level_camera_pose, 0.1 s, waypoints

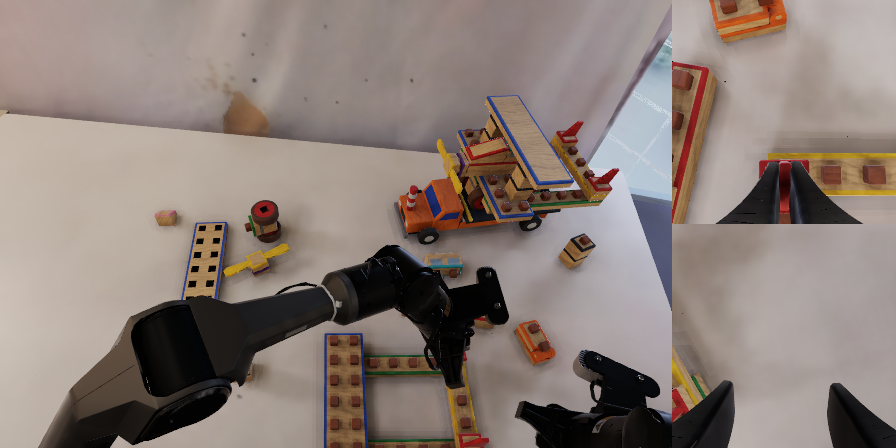R 293 625 127, 4 98 22, 89 7 -46, 48. L 186 640 267, 49 87 1, 2 0 -100, 5. Camera 733, 0 79 61, 100 0 0
R573656282504598522589507454048 L546660317549587501502500400005

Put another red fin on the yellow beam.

R573656282504598522589507454049 L547660316549587501502500400000
